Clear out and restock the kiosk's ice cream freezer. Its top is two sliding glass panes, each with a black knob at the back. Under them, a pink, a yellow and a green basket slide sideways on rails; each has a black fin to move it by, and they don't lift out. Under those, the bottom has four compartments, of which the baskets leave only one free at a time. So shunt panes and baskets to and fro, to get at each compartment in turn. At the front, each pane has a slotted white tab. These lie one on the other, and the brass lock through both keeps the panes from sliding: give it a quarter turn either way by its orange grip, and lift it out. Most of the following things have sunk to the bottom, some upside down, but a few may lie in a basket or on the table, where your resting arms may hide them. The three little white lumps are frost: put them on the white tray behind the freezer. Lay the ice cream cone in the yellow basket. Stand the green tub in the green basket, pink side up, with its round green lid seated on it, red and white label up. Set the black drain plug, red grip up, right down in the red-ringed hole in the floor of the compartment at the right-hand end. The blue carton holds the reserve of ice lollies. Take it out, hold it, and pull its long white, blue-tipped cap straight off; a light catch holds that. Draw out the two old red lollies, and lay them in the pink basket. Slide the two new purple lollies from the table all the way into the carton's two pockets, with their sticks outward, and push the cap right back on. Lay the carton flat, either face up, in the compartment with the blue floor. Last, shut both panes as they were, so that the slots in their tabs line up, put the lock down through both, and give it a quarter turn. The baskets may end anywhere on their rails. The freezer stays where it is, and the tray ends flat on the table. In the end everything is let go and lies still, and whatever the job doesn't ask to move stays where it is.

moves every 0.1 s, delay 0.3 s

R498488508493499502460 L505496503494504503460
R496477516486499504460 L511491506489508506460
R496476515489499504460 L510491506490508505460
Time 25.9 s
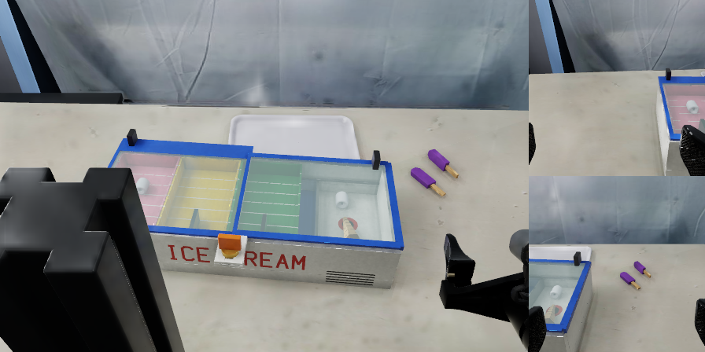C541 R564598333504522598600498496100 L413599340497515599600505502100

R495478522488499504460 L511490507489509506466
R493484529484499504472 L513492508487510506478
R494487526486500503489 L512493507489508506492
R492490530487500503500 L513493507489509506500
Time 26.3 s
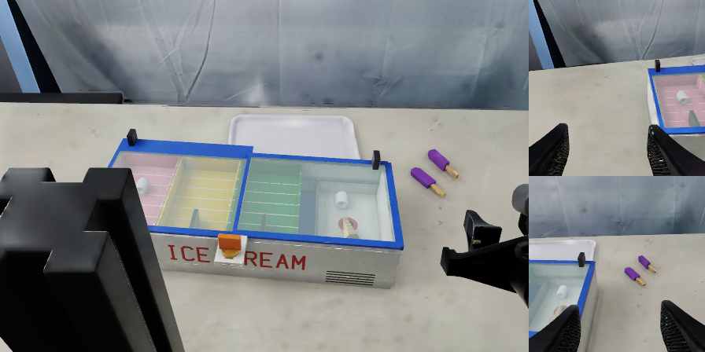C541 R563592337502533595600502497044 L416597341503523597599510494047

R491495534486501502500 L514493508489510506500
R492496535486501502500 L514493509489510506500
R492499537487502501500 L516494510489511507500
R490503538488502500500 L518495510489512506500
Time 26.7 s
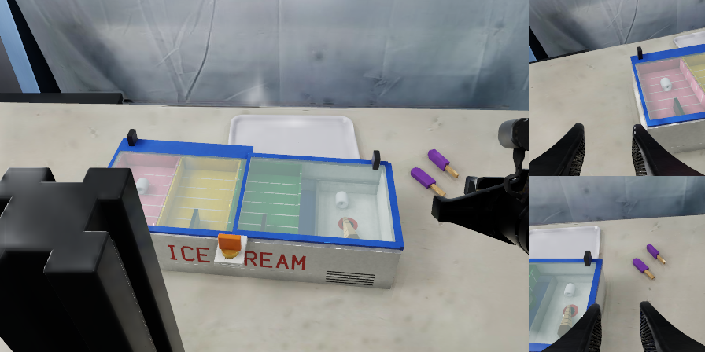C541 R561587347499548588600506498025 L420594343511536593597516483032

R490505536489502501500 L518496509489512505500
R490509536489502500500 L520496509489512505500
R489512537489502499500 L522497510489513505500
R489513534490502499500 L520497509490511505500
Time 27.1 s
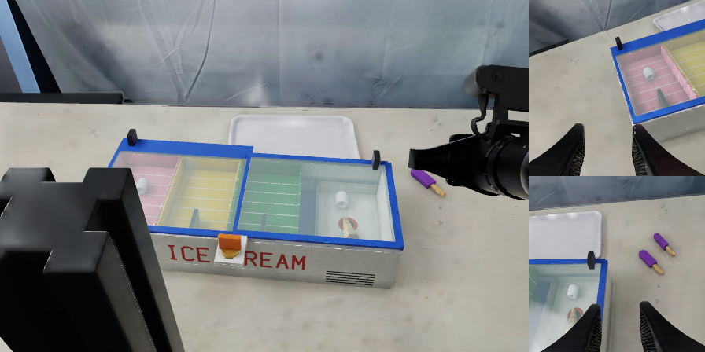C541 R558587359499560580600507495025 L425592345517547586593522470032

R489516533491502499500 L522498509490512506500
R489519533491502499500 L524499509490513505500
R489519531491502499500 L522500509491512506500
R489521530492502498500 L523501509491513506500
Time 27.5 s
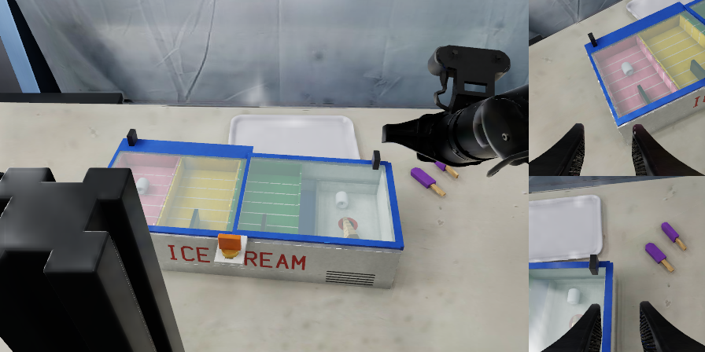C541 R554592371501570571599507492025 L431591348524558578586524455032

R488524530492502498500 L526502508490513506500
R489523528493502498500 L524502507491512506500
R489526526492502497500 L526503507491512505500
R489528526493502497500 L526504507491513506500
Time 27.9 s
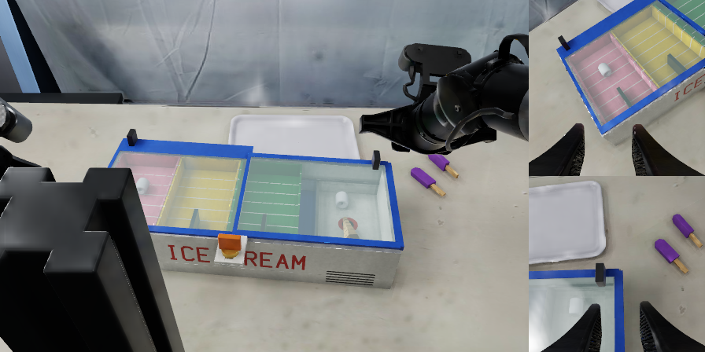C541 R550599382502577564599505490025 L438591351530567568577525442032

R490527523493502497500 L525504507491513506500
R494517515496501498500 L530506506490515506500
R498507507 L535508506489517506500
R500500502 L540511505488519507500
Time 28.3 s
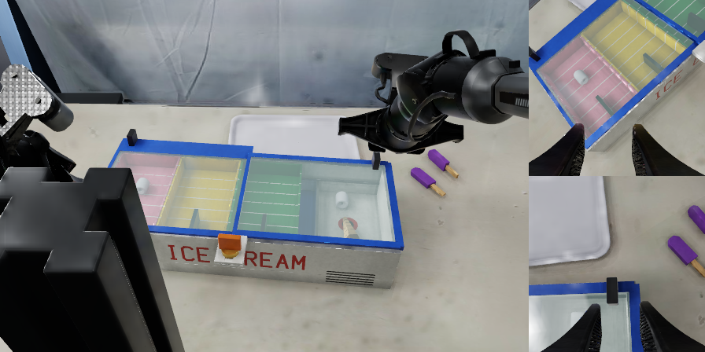C541 R546608391505582557599502488025 L446591353533575557566524429032

R501498502 L541513503488520507500
R501498502 L542516501488520507500
R501498501 L542516499488521507500
L542518497488521507500
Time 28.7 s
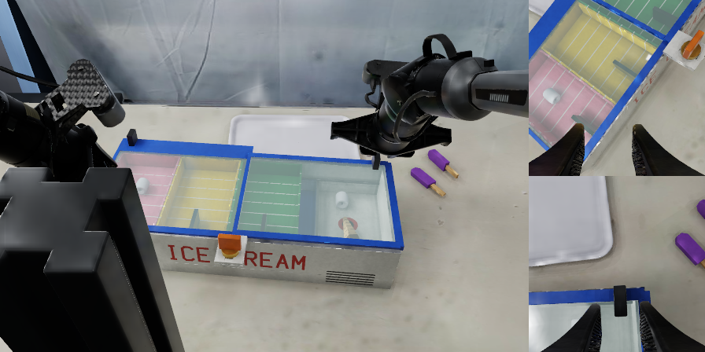C541 R545612393506584554599501487025 L456594356536584541549521415032

L542519495488521506500
L540520493489520506500
L535519493490518505500
L529516493491515504500
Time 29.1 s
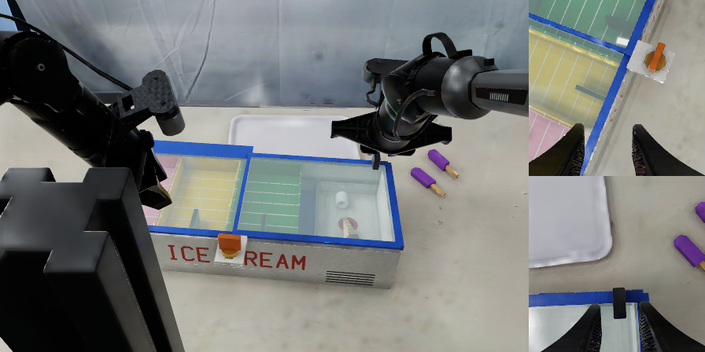C541 R545611393507584554599501487025 L469600356536591522527513405032

L518510494494509502500
L515508494495507501500
L514508494495507501500
L515508494495507502500
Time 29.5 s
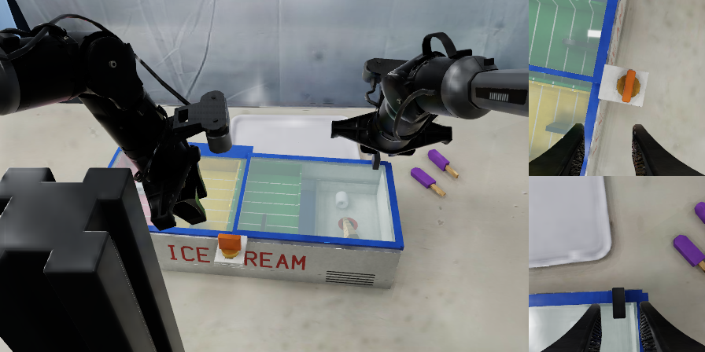C541 R545611393507584554599500487025 L480605355533594507508505400032

L513508494495507502500
L512507494495506501500
L510506494496505501500
L510506494496505501500
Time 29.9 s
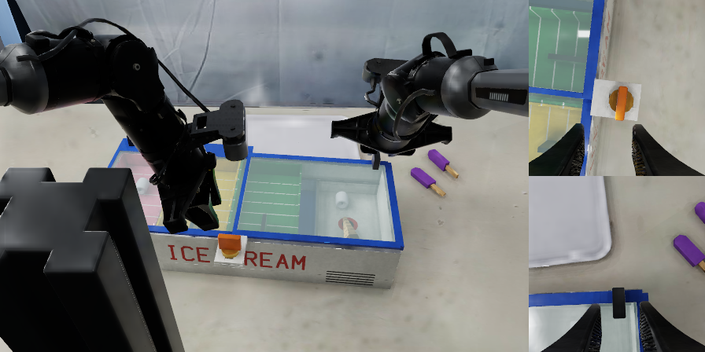C541 R545611393507584554599500487025 L484608355532595503501502400032

L510506495496505501500
L509505495496504501500
L506503496497502500500
L504501496
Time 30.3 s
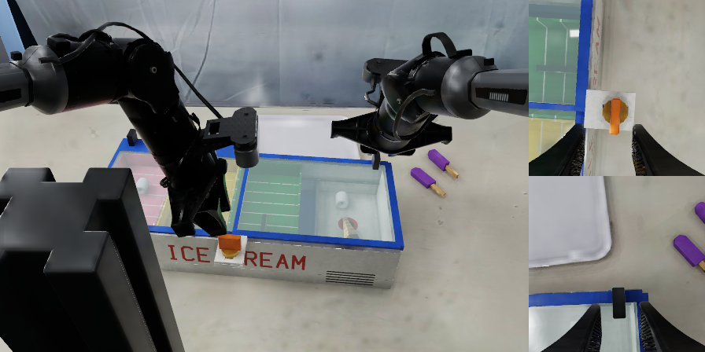C541 R545611393507584554599500487025 L486610354530595499496500400032

L503501497
L503501497
L503501497
L503501497
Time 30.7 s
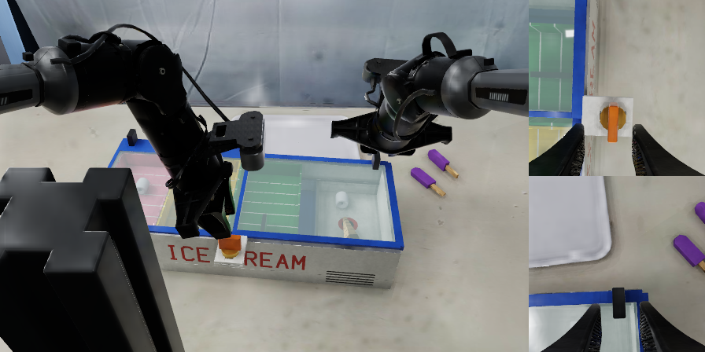C541 R545611393507584554599500487025 L487610354530595497494499400032

L502501498
hold
hold
hold
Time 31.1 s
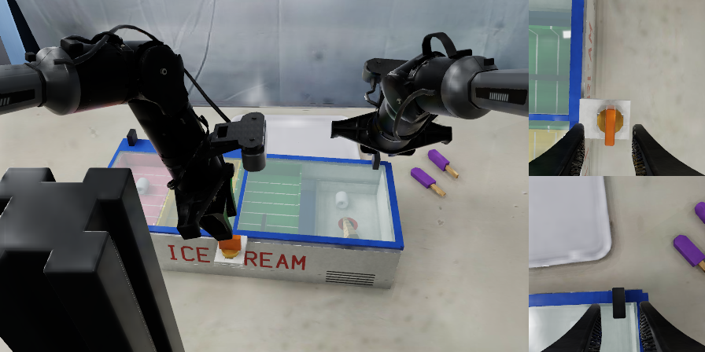C541 R545611393507584554599500487025 L488611353530595496494497400032

R500504502 L501510500
R500507504 L502518500500501500500
R500508505 L502522500
R499506505 L502522501500501500500
R499504505 L502519502
R498503504 L501514502
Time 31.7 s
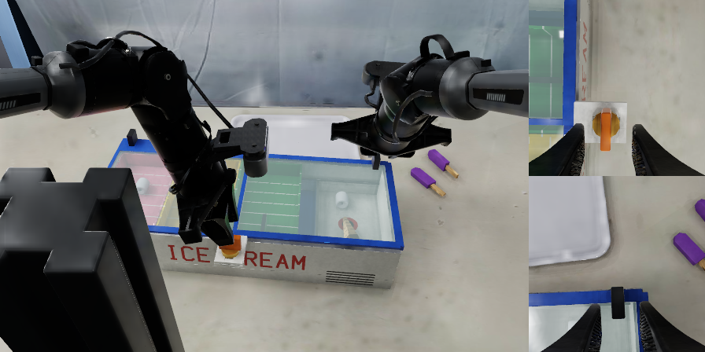C541 R545613393507584554599500487025 L488612352530595494493496400032

R499504505 L500509501
R499506505 L500505501
R499507505 L500503501
R499507506 L500503501
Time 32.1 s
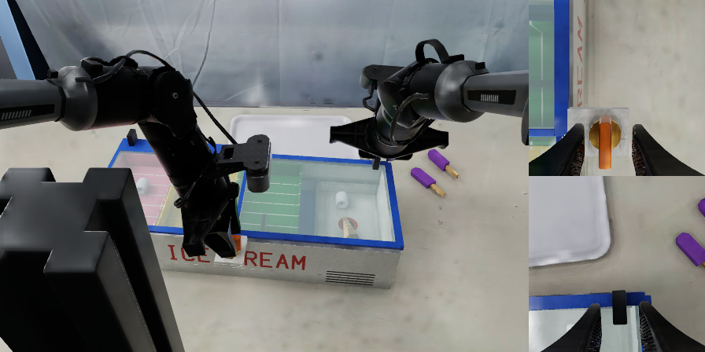C541 R545615395507584553599500487025 L489618352529595493491495400032

R500507505 L500503501
R500505504 L499503501
R500502503
R501501502
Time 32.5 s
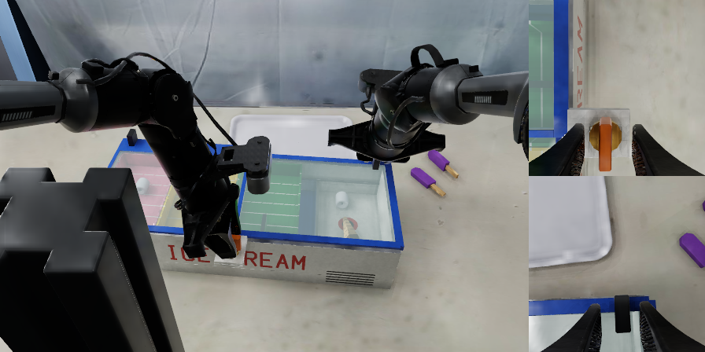C541 R545617396507584553599500487025 L489619352530595493492496400032

hold
hold
hold
hold
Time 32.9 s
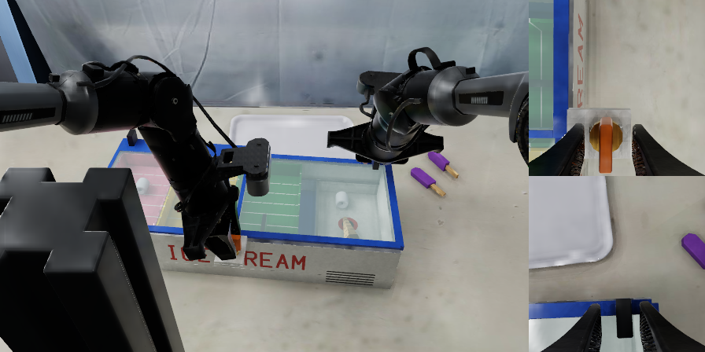C541 R545618396507584554599500487025 L489619352530595494492496400032

R502501500
R501501499
R501502499
hold
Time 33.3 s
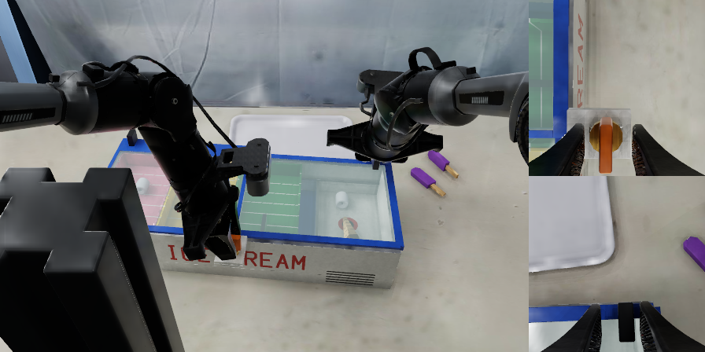C541 R545618397506583555599501487025 L489619352530595494492496400032

hold
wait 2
L500500500500500499468
L500500500500500499468
L500499500500501500482
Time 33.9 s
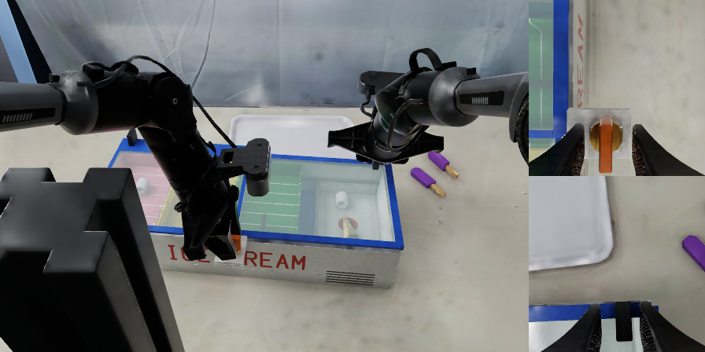C541 R545618397507584554599500487025 L489619352530595494492496400032

L500499500500500500493
L500499500500500500493
L500499500500500500493
L500499500500493500493
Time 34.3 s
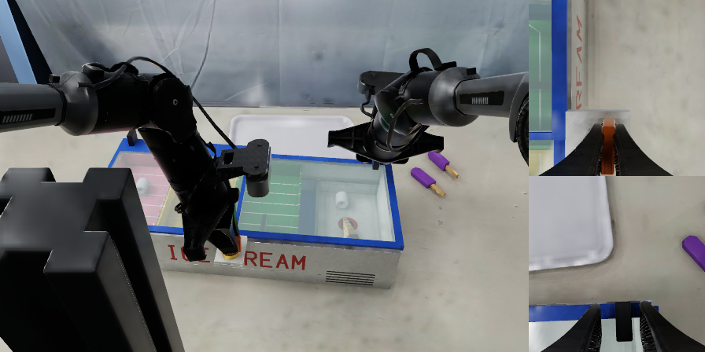C541 R545618397507584554599500487025 L489620352530595493491496400008

L500499501500485500493
L500499501500479500493
L499499502500477500493
L499500502500476501493
L499499502501476501493
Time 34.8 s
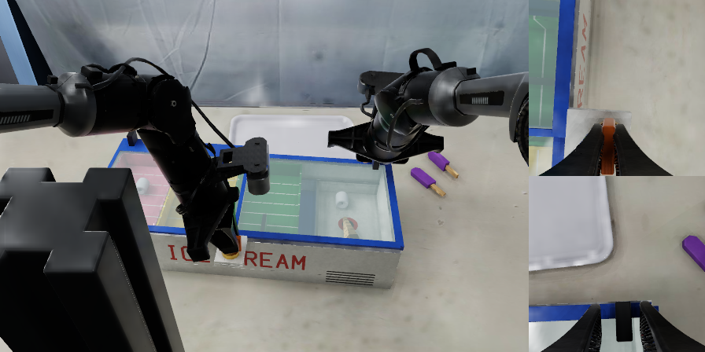C541 R545618397507584554599500487025 L489620352531595495501495400008

L499499502501476501493
L499499502501477500493
L498499502501477500493
L498499502501476500493
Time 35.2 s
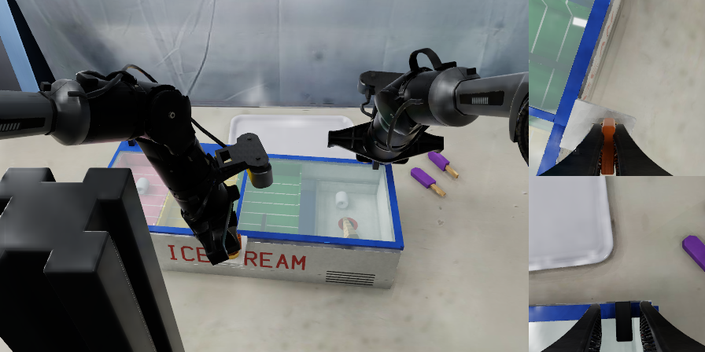C541 R545618397507584554599500487025 L489620352530595503527495404008

L498500502501476501493
L498500502501476501493
L498499502501477500493
L498499502501477500493
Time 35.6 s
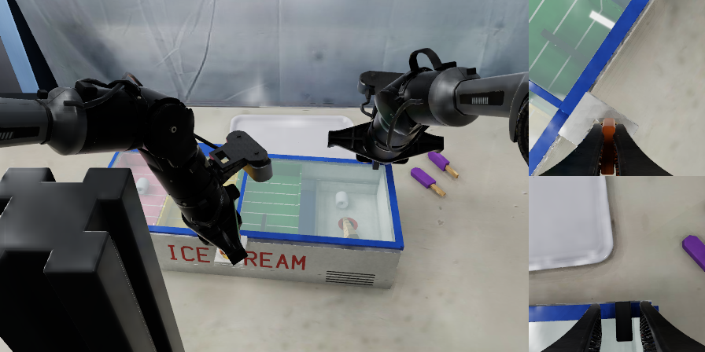C541 R545618397507584554599500487025 L489620352528596510551495414008

L498500502501476500493
L498500502501476501493
L498500502501476501493
L497499501501477501493
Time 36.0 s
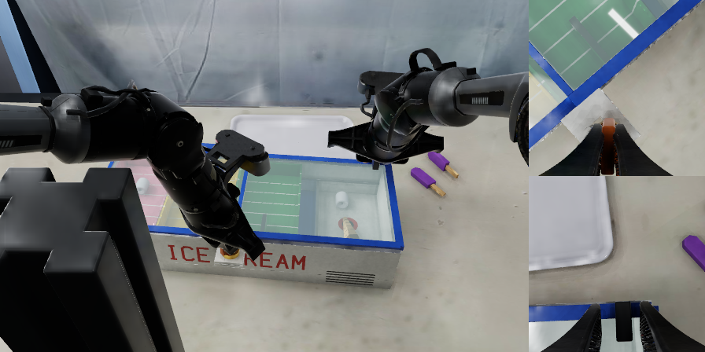C541 R545618397507584554599500487025 L489620352523596517571495430008

L497499502500477501493
L498500502500476502493
L498500503500476502493
L498500503501476502493
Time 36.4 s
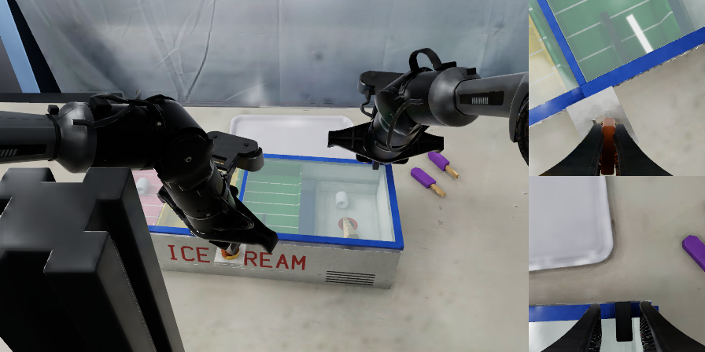C541 R545618397507584554599500487025 L488620351518596523587496451008

L497500503501476502493
L497500503501476502493
L498500503501484502493
L498499503501492501493
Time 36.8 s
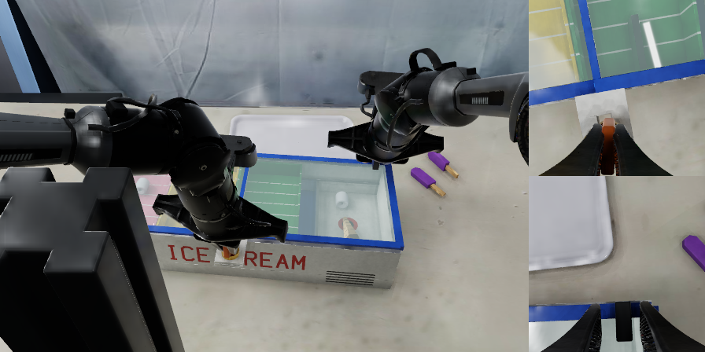C541 R545618397507584554599500487025 L489620351510596526597496476008

L498500502501497501493
L499500502
L499500502
L498500502
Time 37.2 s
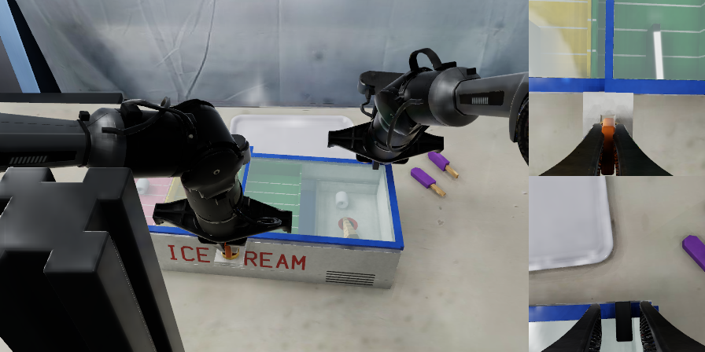C541 R545618397507584554599500487025 L489620351506596528600496492008

L499500502
L500499502
hold
hold
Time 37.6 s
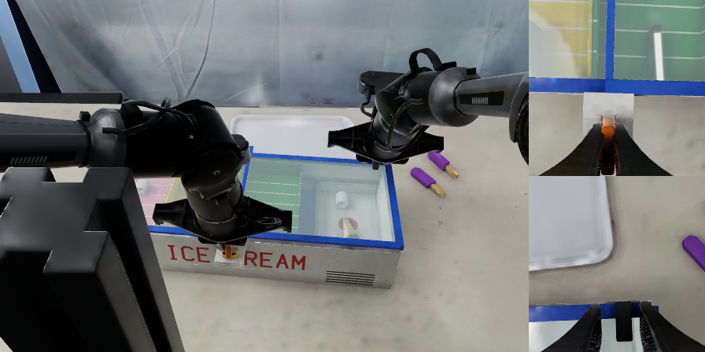C541 R545618397507584554599500487025 L489620351505596528600496493008

hold
hold
L500498501
L500497501
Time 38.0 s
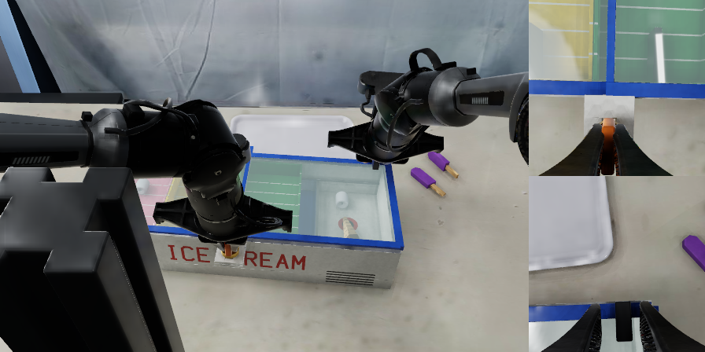C541 R545618397507584554599500487025 L489620352505596529600497493008

L500498501
hold
L500493500
L500488500
L500483500
L500481500
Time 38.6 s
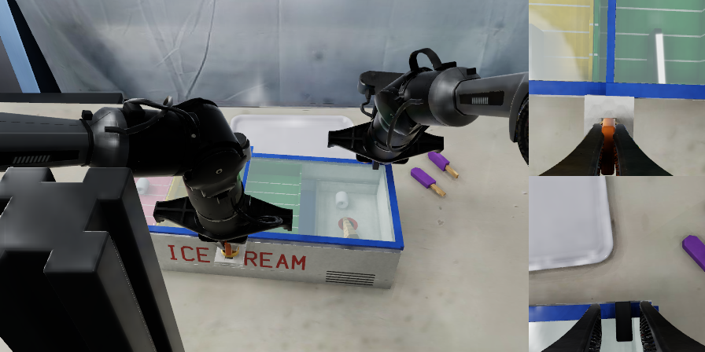C541 R545618397507584554599500487025 L489619352505596529600497493008

L501485499
L501489498
L501492498
L501493498
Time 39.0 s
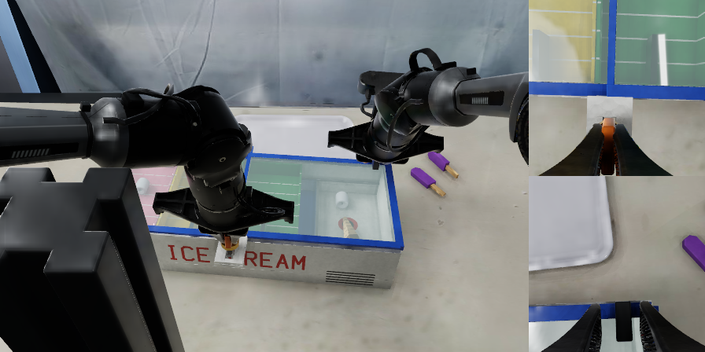C541 R545618397507584554599500487025 L489616352503596529600499493008

L501493498
L501494498
L501495498
L501497499
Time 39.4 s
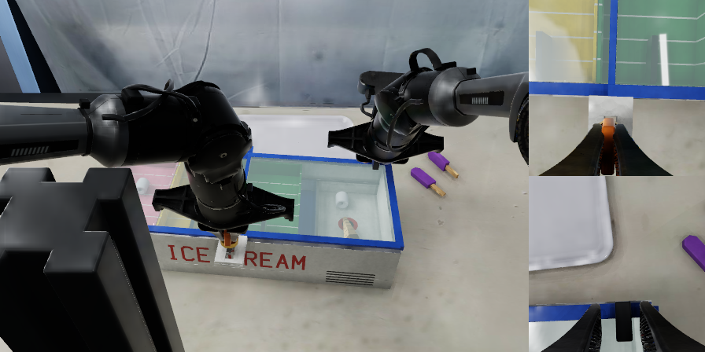C541 R545618397507584554599500487025 L489615352503596529600499493008

hold
hold
hold
R485499501 L485499502
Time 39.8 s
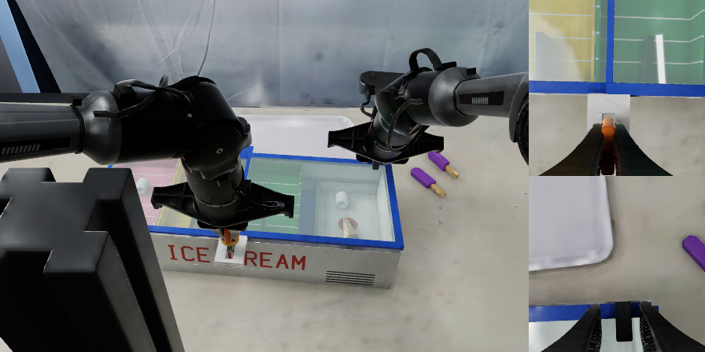C541 R545618397507584554599500487025 L489613352504596529600498493008

R470499502 L471498503
R463499503 L465499503
R457497503 L462500504
R452497503 L462501505
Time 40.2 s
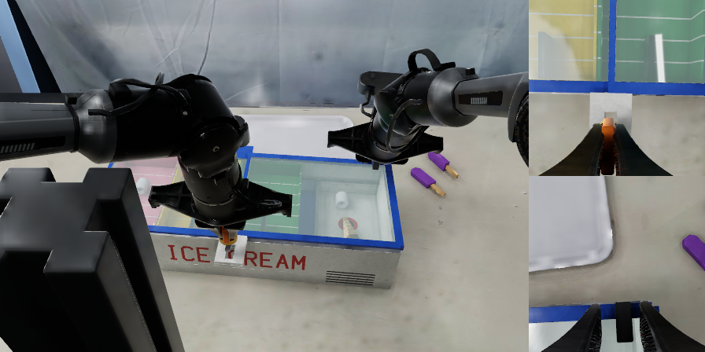C541 R545618397507584554599501487025 L488613352505596529600497492008

R455497503 L465501504
R453497503 L464502505
R452497503 L462502505
R455497503501499502500 L465502504
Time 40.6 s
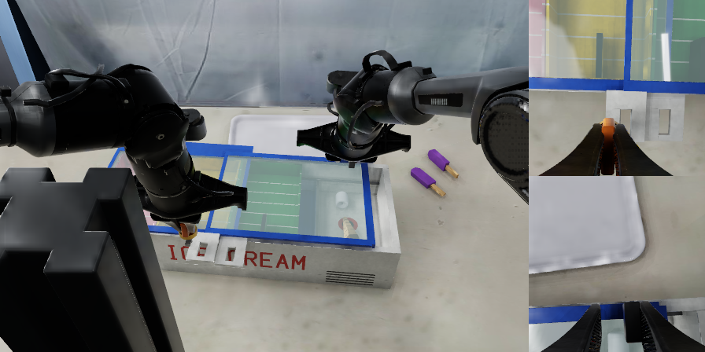C541 R532619398508584554599499486025 L474611353504596528600498493008

R453497503 L464503504
R452497503 L463504504501501500493
R455497502 L465504504
R453497501 L464505504
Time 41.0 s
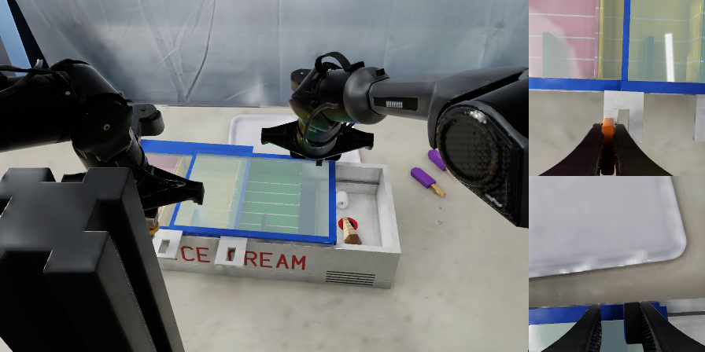C541 R519619400508584554599500486025 L461610354504596528600498493008

R454497501 L464505505
R456497501 L466506504
R467497499 L478505503
R472496499 L483505503
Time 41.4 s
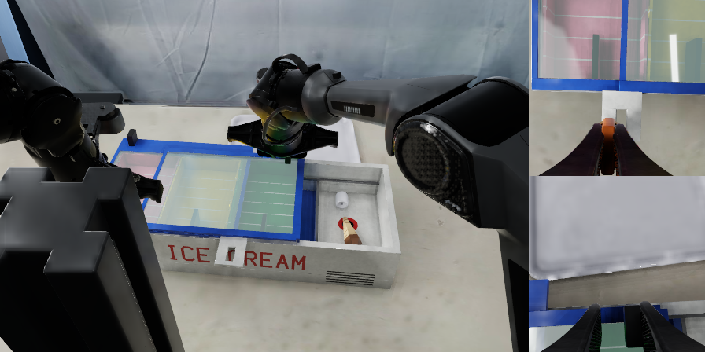C541 R508619401508584554599500486025 L450611356504596529600498493008

R475497498 L484504503
R475496498 L483504503
R475496498 L486504502
R478497497 L489505502
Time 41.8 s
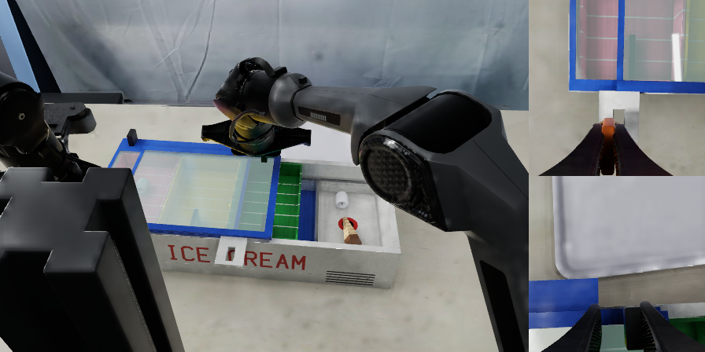C541 R498619403509583555599499487025 L440611357504596528600498493008

R480497497 L490505502
R481497497 L491504502
R481497497 L491504502
R481496497 L492504502
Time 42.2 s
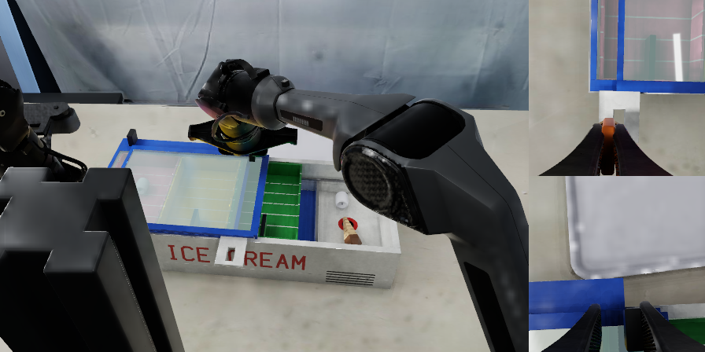C541 R493619403509583555599498486025 L436612357504596528600498492008

R483496496 L494504502
R486497496 L497504502
R489497495 L499503502
R490497495 L499503501
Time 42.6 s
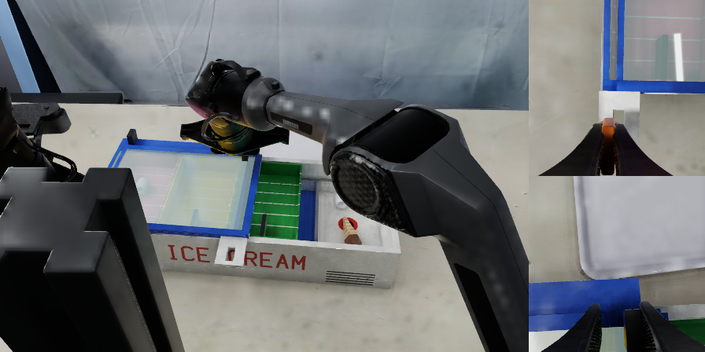C541 R490619404509583555599498486025 L433612357504596528600498492008

R490497496 L499503501
R490497496 L500503501
R490497496 L500503501
R493497496 L500502501
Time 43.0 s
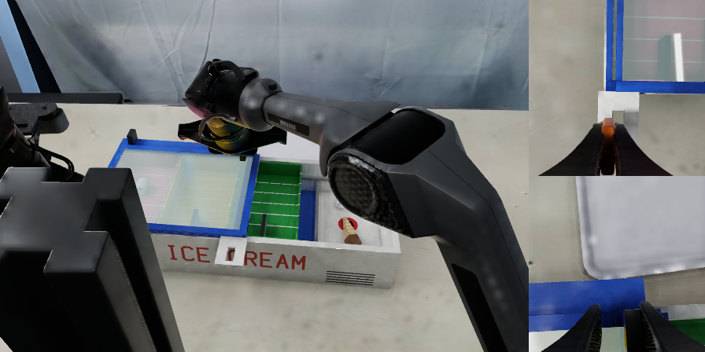C541 R489619404509583555599498486025 L432612358505596528600498492008

R495498496
R497498498
R499498499
hold
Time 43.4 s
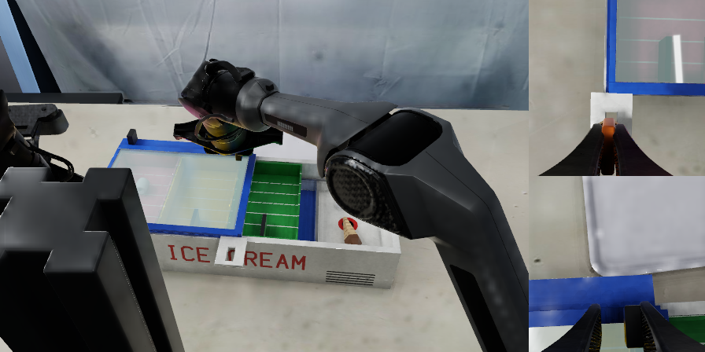C541 R488619403508583555599500487025 L432612358505596529600497492008

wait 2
L500503500
L499505500
L499507500
L500509500
L500510501
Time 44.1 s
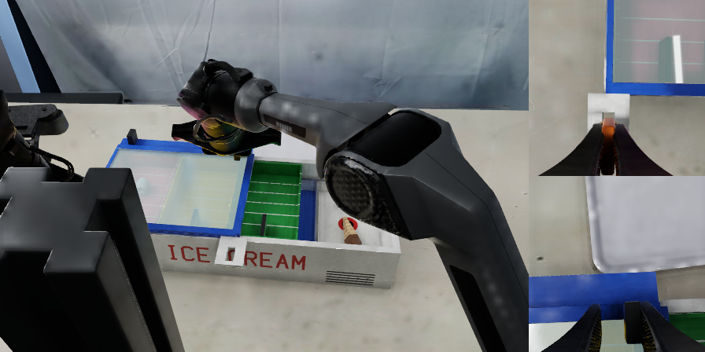C541 R487619403507583555599500487025 L432613358505596529600497492008

L500511501
L500508501
L500508500
L500509500
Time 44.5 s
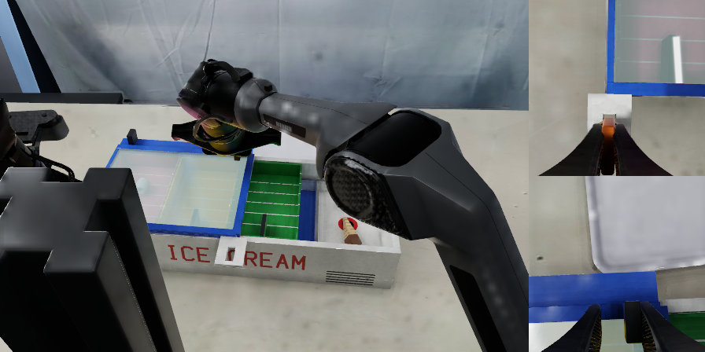C541 R487619403507584554599500487025 L432615358505595530600497492008

L500511500
L500509500
L500505500
L500503500
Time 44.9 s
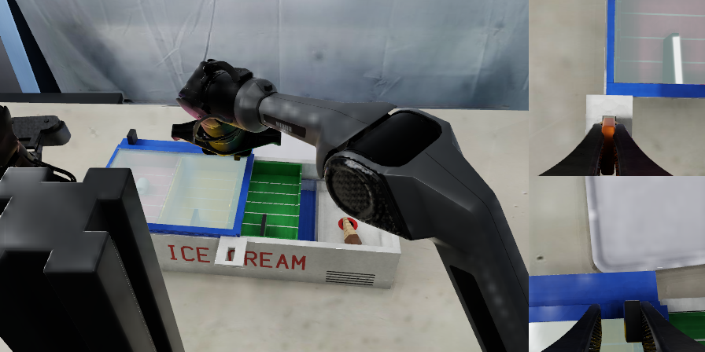C541 R487619403507584554599500487025 L432617358505595530600497492008

L500503500
L500503500
L500503500
L500502500
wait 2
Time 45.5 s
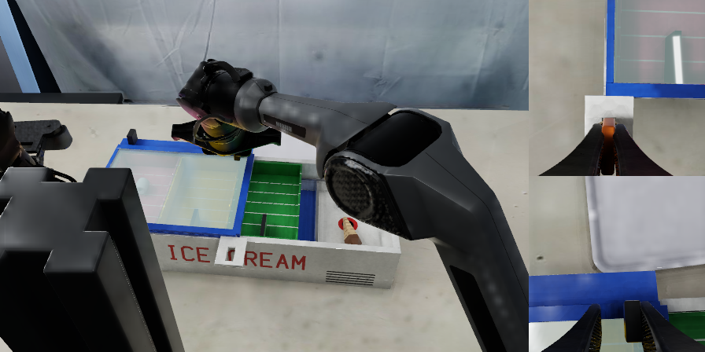C541 R487619403507584554599500487025 L432618358505595530600497492008

hold
hold
R504487494 L500500500501500500521
R507473488 L500500500501500500521
R508471487 L500500500500500500515
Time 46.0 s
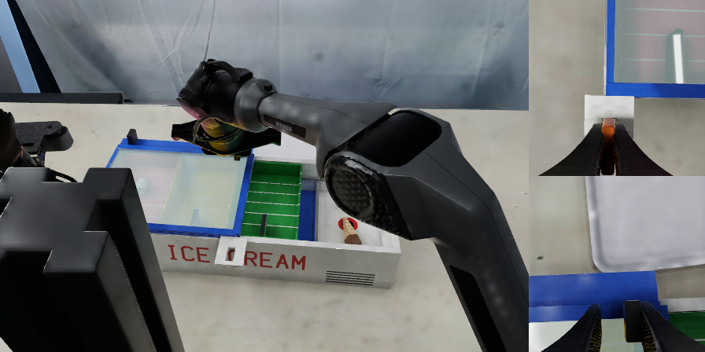C541 R487619403507584554599500487025 L432619358505596529600497492008

R523481488495500500517 L500492499
R539496489490500498517 L499484498
R543506493488501497508 L499482498
R548510495487501497500 L500478497
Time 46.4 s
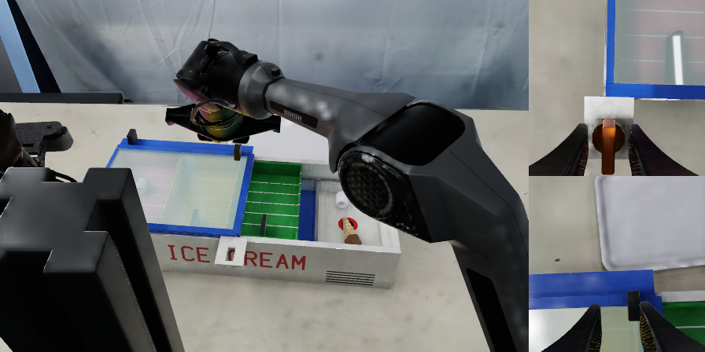C541 R486609399503583556599504489029 L432619358505595529600497493027

R550512495487501497500 L500476497
R546512495488501497500 L500478496
R548514494487501497500 L500484497
R550517493486500497500 L500490498
